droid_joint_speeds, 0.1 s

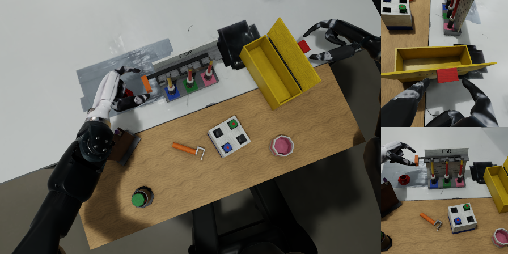R joints -42 -31 -22 22 -28 2 62, 555 -289 159, 12 71 -69, 98 2 19, 51, tips 4 90 179, 5 157 194, -8 97 125, -27 96 127, -46 99 126. L joints -83 53 -95 16 -58 7 12, 579 173 188, 8 -92 -38, 100 8 2, 59, tips 37 86 158, 39 165 167, 38 104 105, 57 107 99, 74 111 95. Camera 339 122 841, 15 -5 -99, -30 -95 0

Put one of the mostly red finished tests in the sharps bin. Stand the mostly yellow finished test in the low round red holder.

[0.38, -0.08, 0.50, -1.40, 0.02, 0.34, -0.30, 0.39, 0.000, 0.000, 0.000, 0.000, 0.000, 0.000, 0.000, 0.000, 0.000, 0.000, 0.000, 0.000, 0.000, 0.000, 0.000, -0.32, 0.04, -0.30, -0.35, 1.08, -0.02, 0.06, 0.31, 0.000, 0.000, 0.000, 0.000, 0.000, 0.000, 0.000, 0.000, 0.000, 0.000, 0.000, 0.000, 0.000, 0.000, 0.000]
